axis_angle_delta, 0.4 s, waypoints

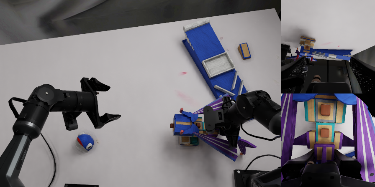R 186 -212 86, -1 13 -99, 99 -11 -2, 31. L 270 138 209, 20 -65 -74, 96 29 1, 99. Camera -4 -1 843, 42 6 -91, -8 -99 -10

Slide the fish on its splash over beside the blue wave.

right position: -0.7 -0.3 0.4; rotation: -0.26 0.72 0.64 1.4; gripper: 0.0
left position: 0.0 0.0 0.0; rotation: -0.68 -0.33 0.66 0.2; gripper: 10.0
